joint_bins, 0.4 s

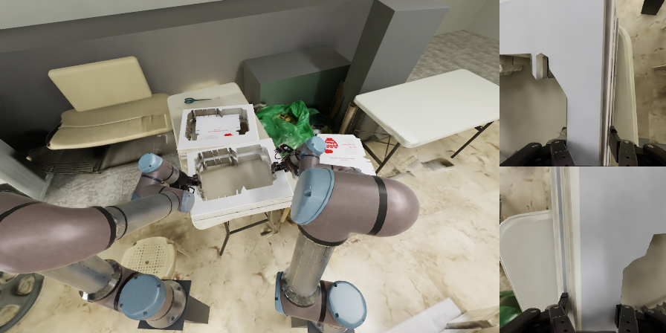R joints 81 -74 118 -145 -64 -16, 576 -143 90, 24 41 -88, -23 91 36, 53. L joints 77 -86 135 -157 -103 -30, 469 267 87, 24 -30 -92, -23 91 -35, 52. Camera -74 -39 958, 62 4 -79, 3 -100 -2

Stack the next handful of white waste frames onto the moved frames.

128 130 129 126 128 128 37 128 130 129 125 128 128 36
